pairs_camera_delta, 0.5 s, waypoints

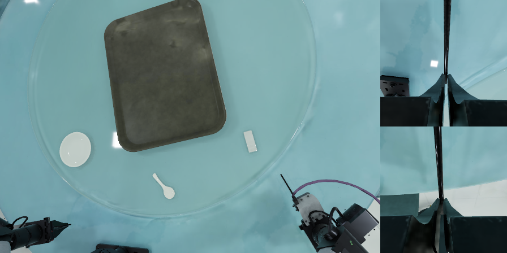R 384 336 762, 20 23 95, 87 -49 -7, 5. L -455 357 937, 18 17 97, -17 -96 20, 3. Camera 909, -21 -18 -96

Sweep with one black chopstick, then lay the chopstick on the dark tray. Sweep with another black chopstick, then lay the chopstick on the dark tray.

R: position x=-16 y=-12 z=+12 rotation rx=-6.0 ry=-3.2 rz=-28.5 grip=-5 | L: position x=+29 y=+68 z=-19 rotation rx=+8.6 ry=+10.1 rz=+43.2 grip=-3
